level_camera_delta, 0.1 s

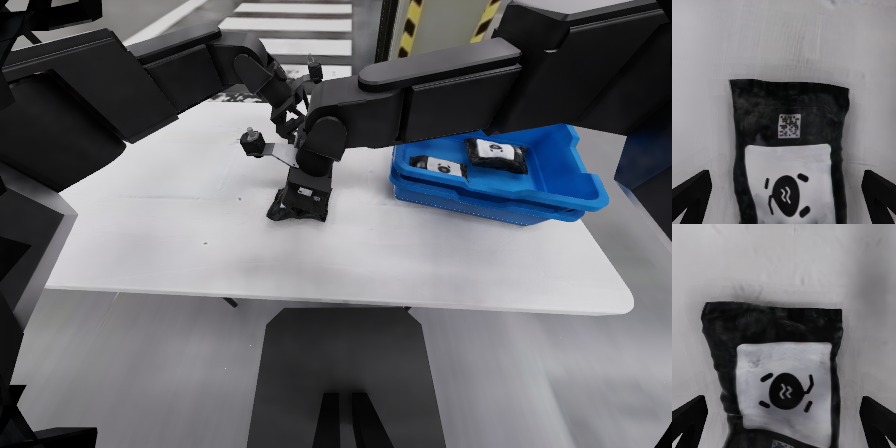R -70 295 236, -37 93 1, 4 0 100, 92. L -68 292 443, 54 84 5, 7 1 -100, 91. Base. Camera 331, 0 87 50, 100 0 0

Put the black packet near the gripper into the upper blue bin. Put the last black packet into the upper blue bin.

R499503500500500500501 L500502500500500500501 B500500500
